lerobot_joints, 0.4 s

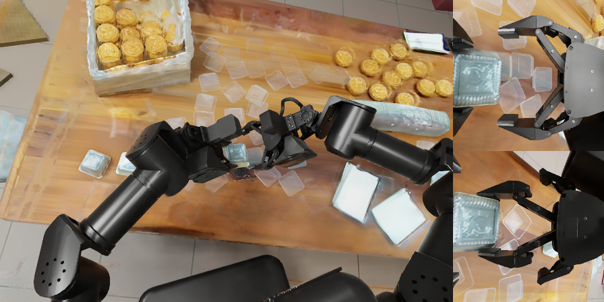R joints -58 -66 69 -110 -47 30 45, 449 -162 125, 13 70 -71, 98 -18 0, 97. L joints -66 19 -74 -87 35 42 -51, 457 -125 120, -12 -70 -71, -99 17 0, 63. Camera 204 145 990, 28 -28 -92, -39 -91 16
{"right_j1.pos": -58.0, "right_j2.pos": -66.3, "right_j3.pos": 69.0, "right_j4.pos": -110.3, "right_j5.pos": -46.8, "right_j6.pos": 30.4, "right_j7.pos": 45.1, "right_grip.pos": 93, "left_j1.pos": -66.3, "left_j2.pos": 18.8, "left_j3.pos": -73.9, "left_j4.pos": -87.5, "left_j5.pos": 34.7, "left_j6.pos": 41.8, "left_j7.pos": -50.7, "left_grip.pos": 60}

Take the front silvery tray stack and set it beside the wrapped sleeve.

{"right_j1.pos": -57.6, "right_j2.pos": -64.9, "right_j3.pos": 69.5, "right_j4.pos": -109.5, "right_j5.pos": -46.5, "right_j6.pos": 30.4, "right_j7.pos": 44.5, "right_grip.pos": 55, "left_j1.pos": -66.3, "left_j2.pos": 18.8, "left_j3.pos": -73.9, "left_j4.pos": -87.5, "left_j5.pos": 34.7, "left_j6.pos": 41.8, "left_j7.pos": -50.7, "left_grip.pos": 21}
